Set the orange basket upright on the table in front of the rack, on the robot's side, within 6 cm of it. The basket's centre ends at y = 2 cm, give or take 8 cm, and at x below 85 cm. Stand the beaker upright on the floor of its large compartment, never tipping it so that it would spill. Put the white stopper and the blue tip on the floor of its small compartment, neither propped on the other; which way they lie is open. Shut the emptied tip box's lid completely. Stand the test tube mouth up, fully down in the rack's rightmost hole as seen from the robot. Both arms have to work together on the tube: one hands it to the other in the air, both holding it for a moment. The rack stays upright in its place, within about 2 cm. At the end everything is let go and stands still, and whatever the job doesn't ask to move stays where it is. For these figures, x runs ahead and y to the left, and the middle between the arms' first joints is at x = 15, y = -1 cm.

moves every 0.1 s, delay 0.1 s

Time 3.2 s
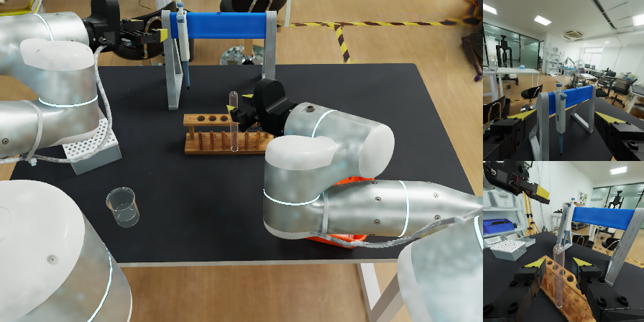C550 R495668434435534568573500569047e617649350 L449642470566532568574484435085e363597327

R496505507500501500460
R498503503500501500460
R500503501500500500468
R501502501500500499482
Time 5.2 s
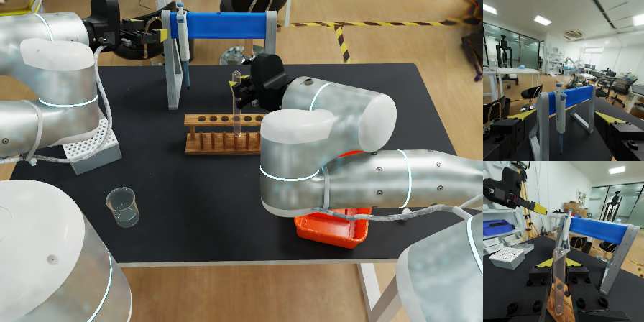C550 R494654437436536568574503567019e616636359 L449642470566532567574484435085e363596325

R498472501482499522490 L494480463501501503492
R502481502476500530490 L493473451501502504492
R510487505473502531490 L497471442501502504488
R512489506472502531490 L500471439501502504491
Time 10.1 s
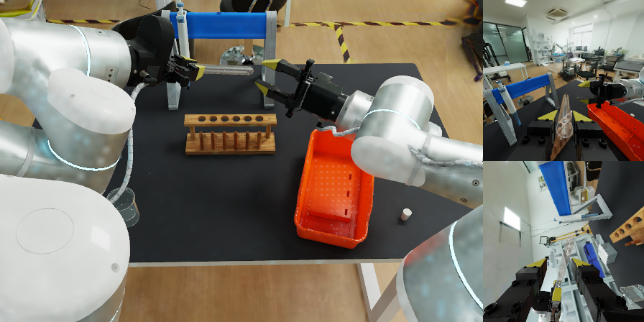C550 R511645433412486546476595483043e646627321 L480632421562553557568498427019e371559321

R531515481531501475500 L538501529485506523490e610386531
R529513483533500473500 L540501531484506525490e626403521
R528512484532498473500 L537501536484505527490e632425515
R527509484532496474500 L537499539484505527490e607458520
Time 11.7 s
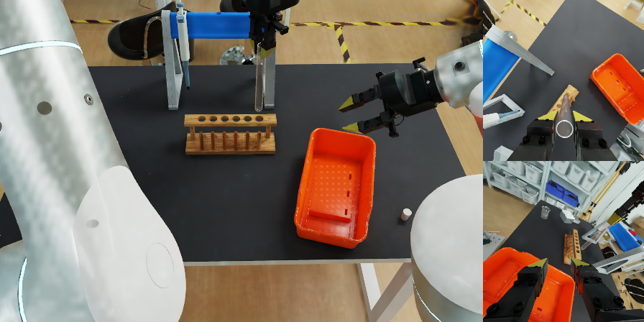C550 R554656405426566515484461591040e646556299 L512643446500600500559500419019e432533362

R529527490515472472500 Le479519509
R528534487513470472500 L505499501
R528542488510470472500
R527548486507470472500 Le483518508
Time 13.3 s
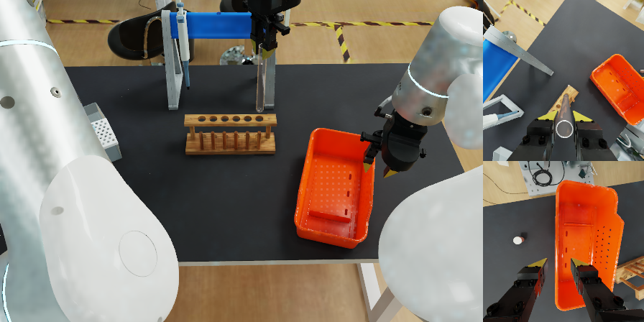C550 R575686395487599503404487524040e625534325 L512644446500600500559500419019e423543367

hold
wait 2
R500505496500501500500 L500507499500500500508
R500510492 L500514498
R498521492 L498519497
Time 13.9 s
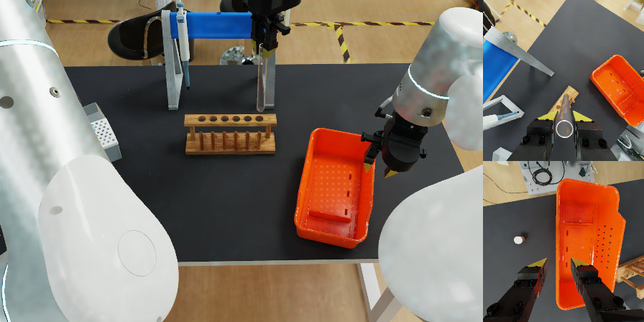C550 R575687395488599504404487525040e625535326 L513644447500600501559500419019e422544367

R495529495 L498521496
R496529497 L498522498e497512506
R498525498 L498523498e498513507
R499515499 L499528498
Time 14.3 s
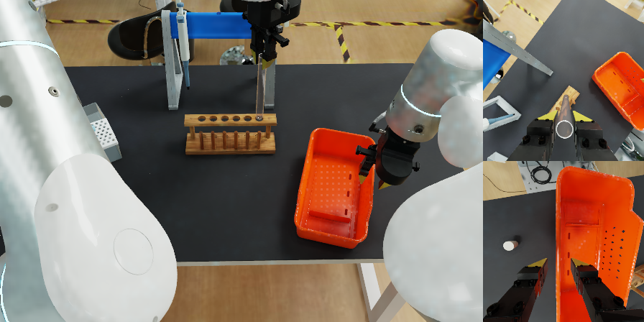C550 R574696394487599504404487525040e625540333 L512651446500600501559500419019e422547369

R500506499 L498532499
L497532499
L497531498
L498524499
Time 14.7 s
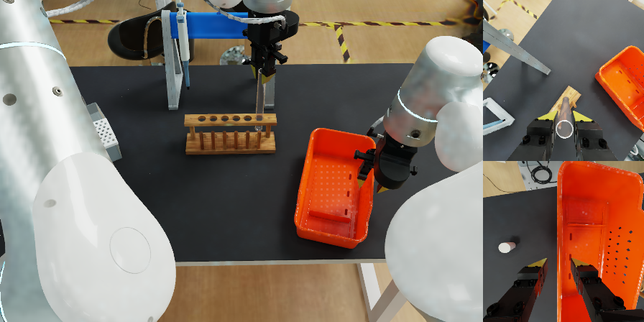C550 R574699394487599503404487525040e625542336 L513662446500600500559500419019e423551372

L498518499
L498509500
L498504500
L498502500
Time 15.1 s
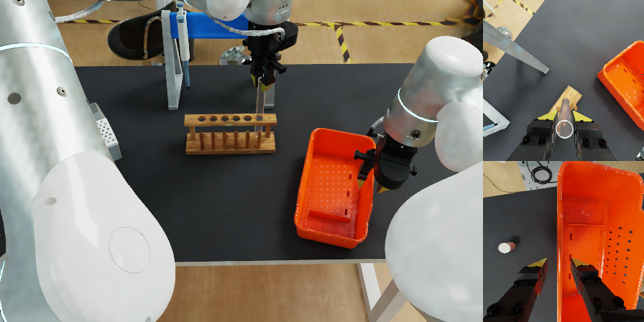C550 R574699394487599503404487525040e625542336 L513668446500600500559500419019e424553373

L498502500
L498502499
L499502499
L499502499
L499502499
R500501500500501500460 L499501499499500500519
R500501500500501500460 L499501499499500500519
R500501499500500500475 L500499500500500500511
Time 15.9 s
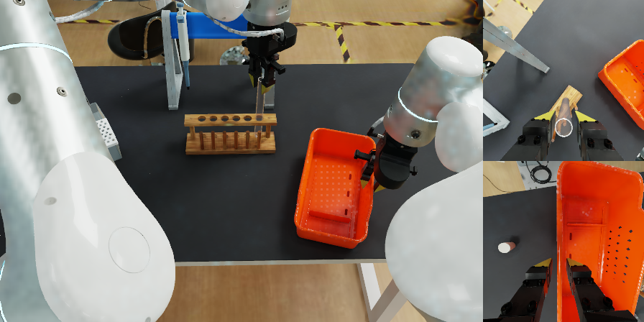C550 R574699394487599504404487526025e625542336 L512668446500600500559500419027e424553373

R499501500500500500494 L500498500
L500485500
L500473500
L489463494
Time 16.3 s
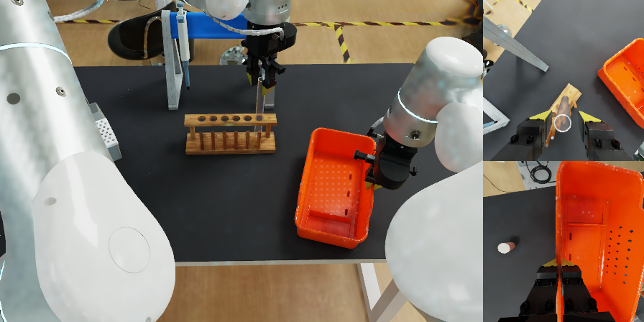C550 R574699394487599504404487526005e625542336 L512666445499600499559500419037e423552372

L477461484
L461484471501501499510
L452506463500502499510
L442524454498502501511
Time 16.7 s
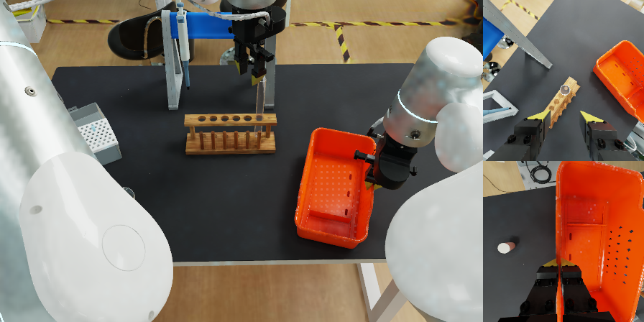C550 R574699394487599504404487526005e625542336 L502656439501600501558500419044e412546363

L442526453499502501507
L443525454499501501509e467488462
L443524453499501501507e470489461
L442524453499501501510
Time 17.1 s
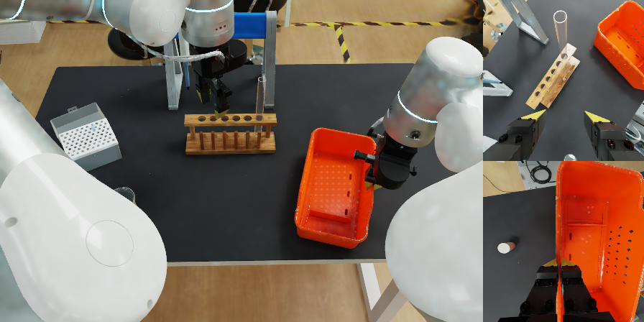C550 R574699394487599504404487526005e625542336 L481666423501600501555500417056e398543350

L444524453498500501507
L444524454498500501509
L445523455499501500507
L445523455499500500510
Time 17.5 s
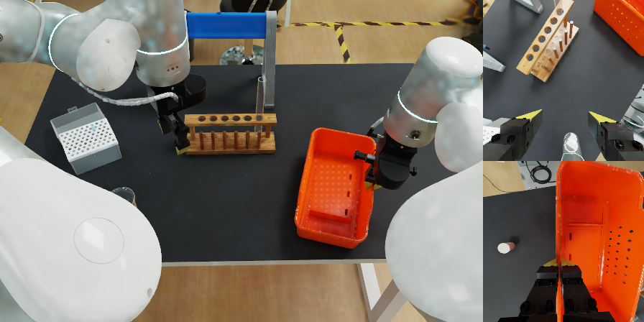C550 R574699394487599504404487526005e625542336 L460675406500600501553501415068e386542335

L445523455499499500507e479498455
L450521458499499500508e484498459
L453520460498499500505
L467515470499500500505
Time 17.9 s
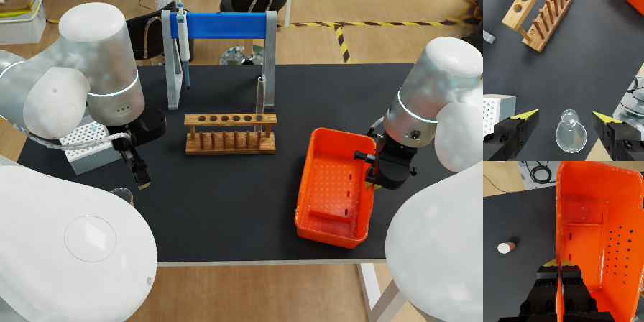C550 R574699394487599504404487526005e625542336 L440684391500600501551501414079e378542319

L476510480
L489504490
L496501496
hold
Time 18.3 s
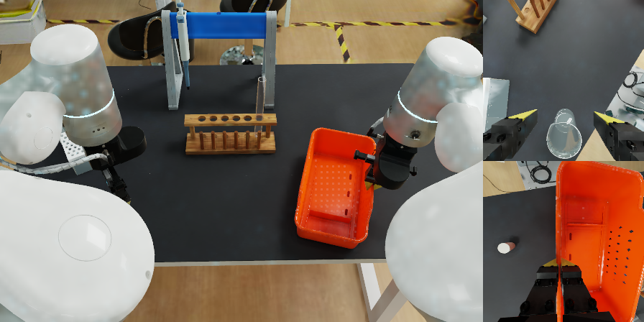C550 R574699394487599504404487526005e625542336 L432688384500600500552500414082e374543311

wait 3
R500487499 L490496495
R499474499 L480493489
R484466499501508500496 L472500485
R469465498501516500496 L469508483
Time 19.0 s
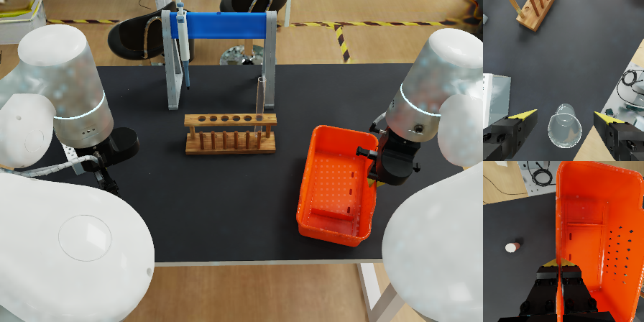C550 R574694393488599503405488529005e623537333 L427686382500600501550501413082e373543307

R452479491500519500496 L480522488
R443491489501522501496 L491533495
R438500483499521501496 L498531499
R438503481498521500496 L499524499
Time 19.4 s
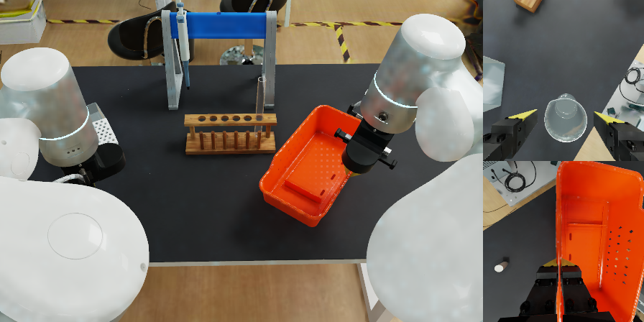C550 R560685394489599509419486556005e610528337 L421694378500600501551501414082e370547303

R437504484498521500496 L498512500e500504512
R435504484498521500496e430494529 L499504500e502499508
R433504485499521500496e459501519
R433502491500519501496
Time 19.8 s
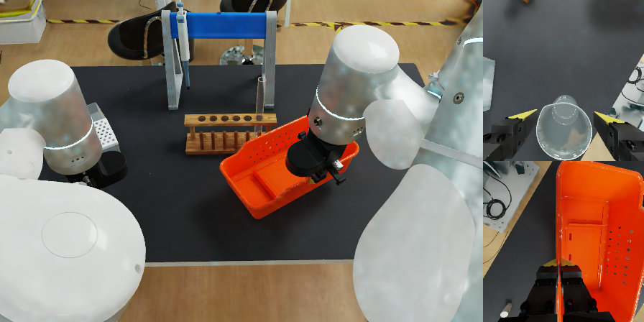C550 R535687387495599510452488587005e580523352 L421700378500600500551500414082e369550308

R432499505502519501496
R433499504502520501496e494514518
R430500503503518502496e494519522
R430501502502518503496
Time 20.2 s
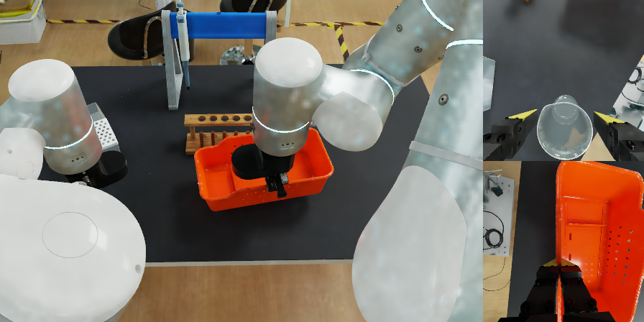C550 R515689385500599511482489598005e575526357 L421699378500600500551500414082e369550308

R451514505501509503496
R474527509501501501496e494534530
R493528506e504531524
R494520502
